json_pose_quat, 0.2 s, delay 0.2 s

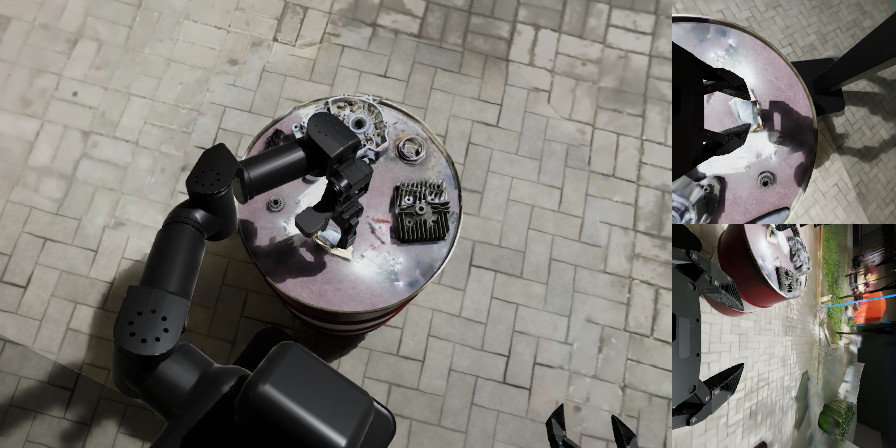R 379 -436 209, 75 33 -58, 40 -92 0, 95. L 389 180 58, -28 -1 -96, 20 98 -7, 47. Camera 140 -14 1320, 21 16 -96, 59 -81 0
{"right": {"position": [0.379, -0.436, 0.209], "rotation": [0.094, -0.869, -0.181, -0.451], "gripper": 0.095}, "left": {"position": [0.389, 0.180, 0.058], "rotation": [0.140, -0.104, -0.984, 0.019], "gripper": 0.047}}

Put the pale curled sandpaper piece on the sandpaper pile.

{"left": {"position": [0.395, 0.182, 0.058], "rotation": [0.140, -0.103, -0.985, 0.013], "gripper": 0.001}}
